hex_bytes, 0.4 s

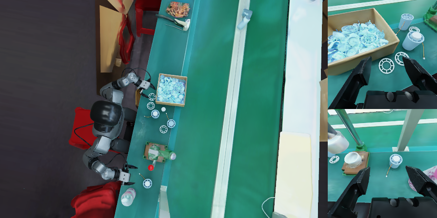R -168 1299 -125, 83 54 -11, -15 4 -99, 80. L -80 1359 399, 71 55 -44, -51 -3 -86, 67. Camera 1432, 0 98 21, 100 0 0

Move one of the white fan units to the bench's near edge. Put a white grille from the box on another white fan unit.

77E8579766006739160006A58258FE8007E87F22B1
